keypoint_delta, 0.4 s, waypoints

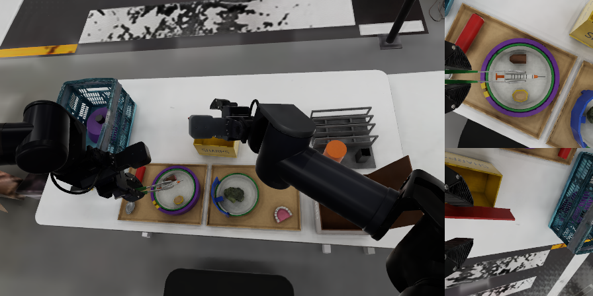R -129 672 404, -49 67 56, 12 -58 80, 42. L -367 733 217, 7 100 3, 35 0 -94, 18. Camera 858, -15 90 41, 99 16 0

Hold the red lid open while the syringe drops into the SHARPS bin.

R505491526500501492500513488 L500499500494500516507500482
